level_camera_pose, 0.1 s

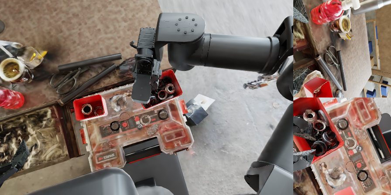R -2 652 171, -1 99 -16, -99 1 15, 23. L -439 590 -7, 3 56 83, 100 1 -5, 95. Camera 773, 0 98 20, 100 0 0
R500663293499599484401501515023 L390647248503556583600501495095

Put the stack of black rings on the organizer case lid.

R501663292498599484401500513023
